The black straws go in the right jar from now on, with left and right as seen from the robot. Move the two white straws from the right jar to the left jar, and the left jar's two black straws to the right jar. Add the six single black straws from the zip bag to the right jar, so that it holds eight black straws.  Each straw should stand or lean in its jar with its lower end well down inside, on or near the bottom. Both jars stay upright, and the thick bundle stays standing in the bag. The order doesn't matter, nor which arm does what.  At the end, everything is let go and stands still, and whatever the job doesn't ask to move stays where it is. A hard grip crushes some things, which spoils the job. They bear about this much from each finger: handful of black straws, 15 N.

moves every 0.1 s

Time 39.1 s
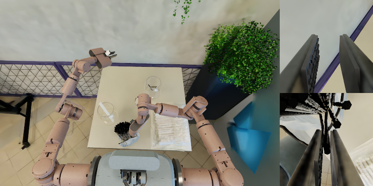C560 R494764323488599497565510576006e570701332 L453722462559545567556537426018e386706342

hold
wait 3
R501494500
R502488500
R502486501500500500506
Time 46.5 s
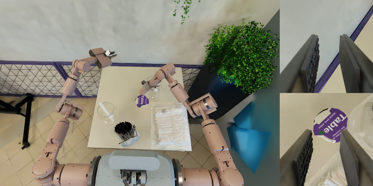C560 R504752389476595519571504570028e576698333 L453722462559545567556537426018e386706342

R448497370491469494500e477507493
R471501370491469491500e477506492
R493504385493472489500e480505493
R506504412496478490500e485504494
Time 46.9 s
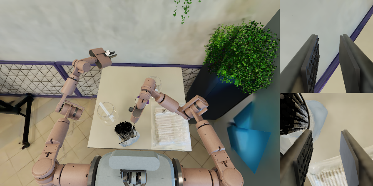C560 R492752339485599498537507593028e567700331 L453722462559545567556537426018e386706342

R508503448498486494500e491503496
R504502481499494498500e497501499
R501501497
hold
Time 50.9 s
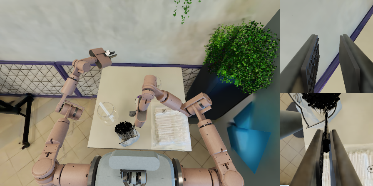C560 R497726330483599499507502600005e566686331 L453722462559545567556537426019e386706342

R524416495508486506500e507459500
R517447496506491504500e504473499
R507479498503497502500e503489499
R502496500
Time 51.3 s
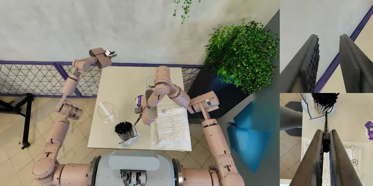C560 R502707328478597504496495600005e568676331 L453722462559545567556537426019e386706342

hold
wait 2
R498500509500502501500e502499500
R494499533502507503500e507498502
R494499564504513505500e514497504
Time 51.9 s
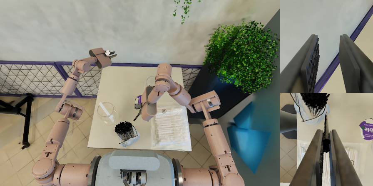C560 R501707338476597507502493600005e570676332 L453722462559545567556537426019e386706342

R503500591507518505500e520496505
R521503610510521503500e524495505
R540505615511521501500e525496505
R553507604511519498500e523496504
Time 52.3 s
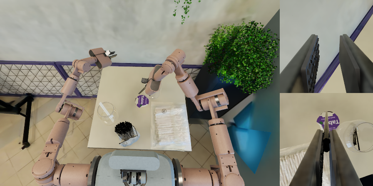C560 R513708383478593528529479593005e579674333 L453722462559545567556537426019e386706342

R554507581509516496500e518496502
R539504548505510497500e511497501
R516501518502504499500e504498500
R503500504
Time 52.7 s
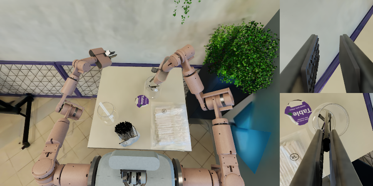C560 R527710400485592537540472587005e584674334 L453722462559545567556537426019e386706342

hold
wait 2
R500510507e498505501
R500536526500503501500e494520503
R502569543499507501500e489538504
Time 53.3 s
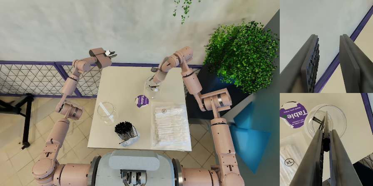C560 R528720408486591538543471586005e583679334 L453722462559545567556537426019e386706342

R508596546499508499500e486550502
R513607537499507497500e486553499
R515598524498505495500e488545497
R510566510498502496500e490528496
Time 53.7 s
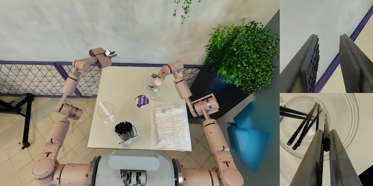C560 R534759422494593537548470582005e578697334 L453722462559545567556537426019e386706342

R503527502e497512498
R499506500
hold
hold
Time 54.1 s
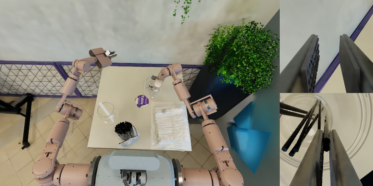C560 R534763422494593537548470582005e577700334 L453722462559545567556537426019e386706342

hold
hold
R500500500500500500514
R500500500500500500513
hold
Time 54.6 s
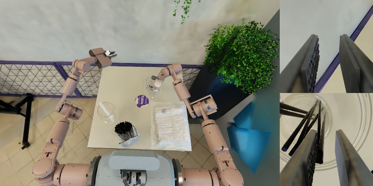C560 R534763422494593537548470582018e577700334 L453722462559545567556537426019e386706342

hold
hold
hold
R501494499
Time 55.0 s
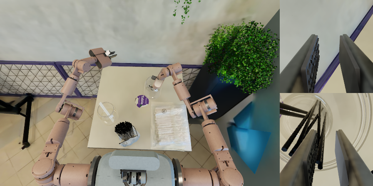C560 R534763422494593537548470582018e577699334 L453722462559545567556537426019e386706342

R501488497
R501486497
R501492499
R501492499
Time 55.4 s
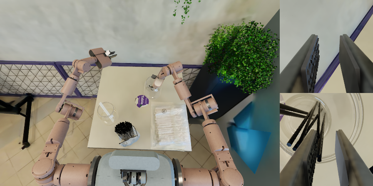C560 R534758421494593537548470582018e577698334 L453722462559545567556537426019e386706342

R500488497
R500491499
R501497500
hold
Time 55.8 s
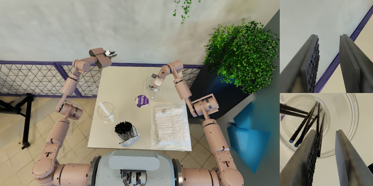C560 R534755421494593538548470582018e578696334 L453722462559545567556537426019e386706342

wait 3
R506495496498501499500e502495501
R523481486493502497500e506478502
R538462474488502496500e512461502
R545449466486503496500e514452500
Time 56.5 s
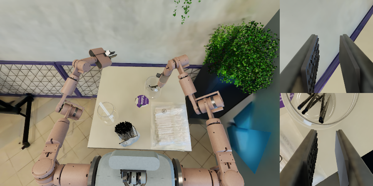C560 R544745411498597525549479585018e581687335 L453722462559545567556537426019e386706342

R539448465487503497500e512454498
R525462476491502499500e507468497
R510483491497501500500e503486498
R501496498
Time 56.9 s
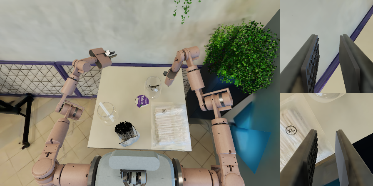C560 R553733403500599514551488585018e584675334 L453722462559545567556537426019e386706342

hold
hold
hold
hold
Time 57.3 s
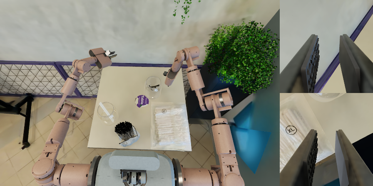C560 R553733403500599514551488585018e584675334 L453722462559545567556537426019e386706342

hold
hold
hold
hold
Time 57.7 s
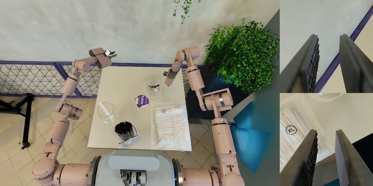C560 R553733403500599514551488585018e584675334 L453722462559545567556537426019e386706342

hold
hold
hold
hold
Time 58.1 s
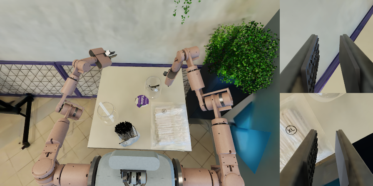C560 R553733403500599514551488585018e584675334 L453722462559545567556537426019e386706342

done
